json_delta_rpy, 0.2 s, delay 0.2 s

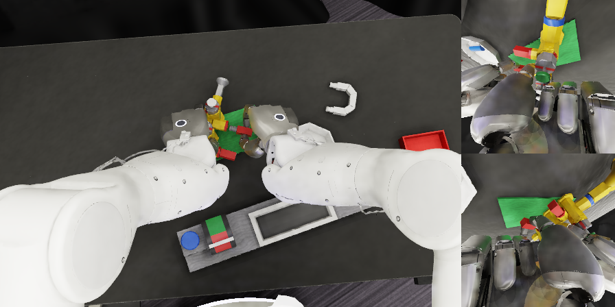R 517 -51 46, 12 32 -94, -94 35 1, 12, tips -45 -88 195, -44 -108 194, -28 -76 99, -8 -78 92, 10 -84 81. L 515 32 70, 9 -14 -99, 90 43 2, 29, tips -44 81 199, -43 121 200, -19 77 101, 2 79 94, 19 86 84. Camera 241 7 956, 25 -2 -97, -10 -100 0

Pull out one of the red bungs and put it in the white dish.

{"right": {"position": {"x": -0.5, "y": -2.4, "z": -0.5}, "grip": 0.00}, "left": {"grip": 0.00}}
